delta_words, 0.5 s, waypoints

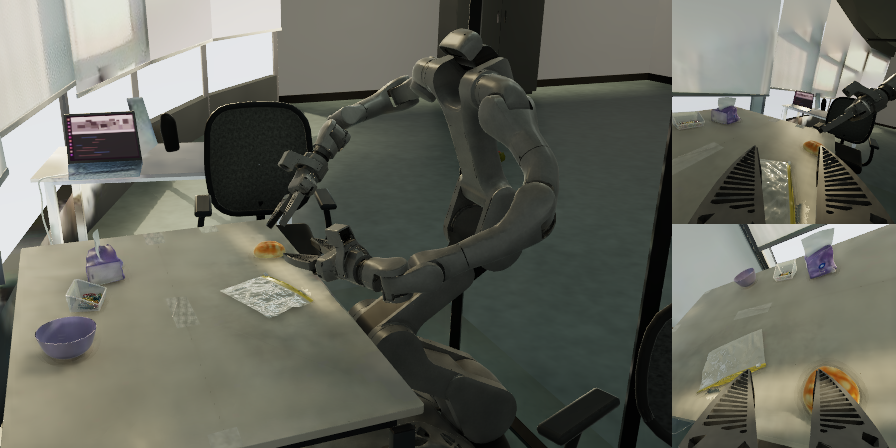R -171 720 1985, -49 65 -58, -47 37 80, 83. L -86 674 1661, -63 11 77, 75 -19 64, 78. Camera 834, 0 34 94, 100 0 0

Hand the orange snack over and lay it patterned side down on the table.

R right 14 down 23 away 55 tipaway 9 ccw 11 tipleft 8 open 23 L right 16 up 30 near 9 tipaway 10 ccw 5 tipleft 2 open 25
